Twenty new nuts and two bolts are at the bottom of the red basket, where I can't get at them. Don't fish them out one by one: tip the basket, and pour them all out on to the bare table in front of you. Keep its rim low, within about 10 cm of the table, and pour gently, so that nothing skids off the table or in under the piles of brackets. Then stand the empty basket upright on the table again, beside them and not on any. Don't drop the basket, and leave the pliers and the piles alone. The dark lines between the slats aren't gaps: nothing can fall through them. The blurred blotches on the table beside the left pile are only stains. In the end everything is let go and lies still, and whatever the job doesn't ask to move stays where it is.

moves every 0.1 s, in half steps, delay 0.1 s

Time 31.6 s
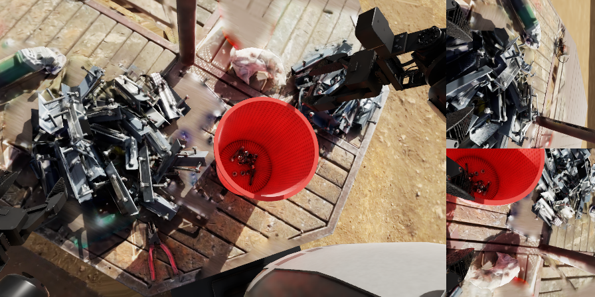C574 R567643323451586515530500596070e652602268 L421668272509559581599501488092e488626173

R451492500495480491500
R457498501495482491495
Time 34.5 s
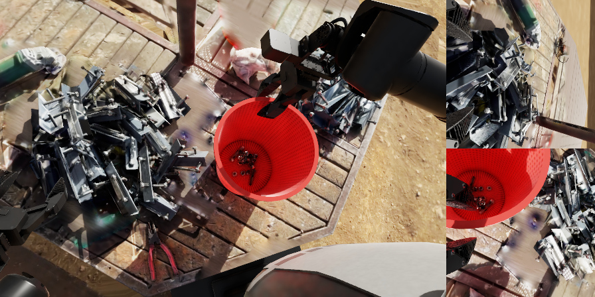C574 R546661317464593491499509600040e635595286 L421668272509559581599501488092e488626173

R500518498
R500512498500500500460e504496503
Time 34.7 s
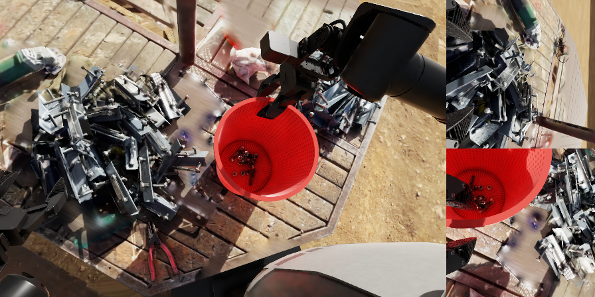C574 R546662317464593491499509600040e635595286 L421668272509559581599501488092e488626173

R502506498500500500460e504492503
R504500503502500498471
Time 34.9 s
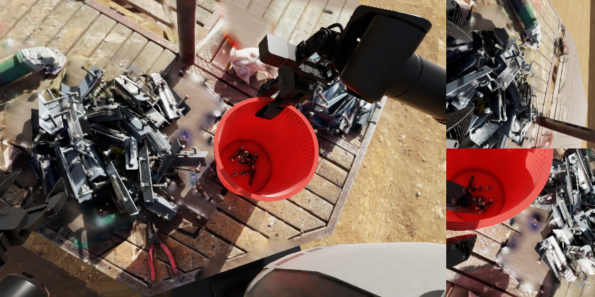C574 R546663317464593491499509600011e635595286 L421668272509559581599501488092e488626173

R502500502502500498490
R500500502500500500490
